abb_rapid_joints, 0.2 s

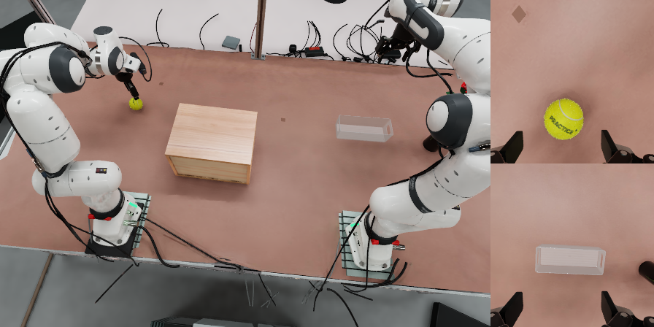R joints -3 5 6 -95 -4 96 -2, 572 -521 404, -5 -7 -100, 8 -99 7, 89. L joints 9 18 -2 -124 3 142 53, 559 592 108, -1 2 -100, -76 -65 0, 88. Camera -296 -14 1166, 44 2 -90, 8 -100 2
T_ROB_R: MoveAbsJ [-3.2,4.8,5.6,-94.5,-4.3,96.1,-1.9], vmax, fine, tool0;
T_ROB_R: g_MoveTo 88.8;
T_ROB_L: MoveAbsJ [9.5,18.3,-2.4,-124.0,3.3,141.7,53.4], vmax, fine, tool0;
T_ROB_L: g_MoveTo 88.5;

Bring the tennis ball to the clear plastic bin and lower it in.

T_ROB_L: MoveAbsJ [11.1,17.9,-2.9,-125.1,1.8,143.2,56.9], vmax, fine, tool0;
T_ROB_L: g_MoveTo 88.4;
